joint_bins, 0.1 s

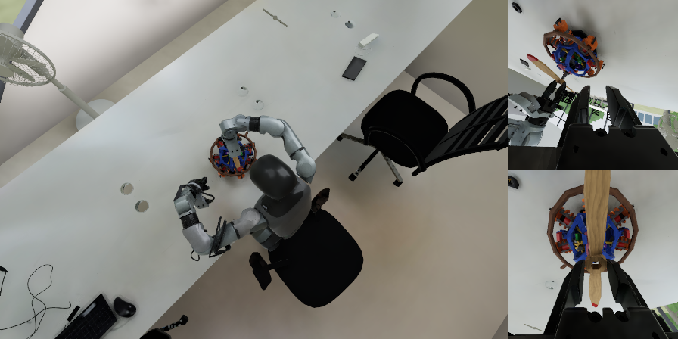R joints -115 -32 90 39 16 -27 85, 327 -28 180, -1 2 -100, 43 90 2, 30. L joints -96 96 -70 -4 74 -63 19, 286 167 201, 37 -54 -76, 51 80 -32, 22. Camera -76 196 1235, 23 -20 -95, -68 -74 -1

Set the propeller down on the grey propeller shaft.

128 128 128 128 128 128 127 0 128 128 128 128 128 128 128 70
